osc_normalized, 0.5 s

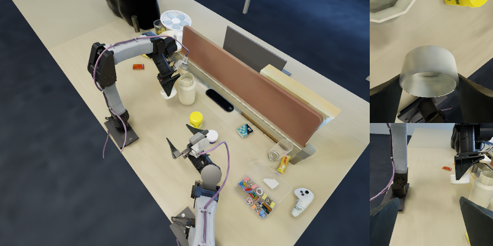R 142 -14 283, 1 97 25, 100 -3 7, 86. L 276 262 167, 10 -53 -84, -32 -82 48, 73. Camera -23 -273 877, 30 41 -86, 79 -61 -1

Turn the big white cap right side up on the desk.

[0.005, -0.005, 0.001, -0.001, 0.004, -0.004, -1.00, -0.148, -0.313, 0.138, -0.219, 0.004, -0.007, 0.28]
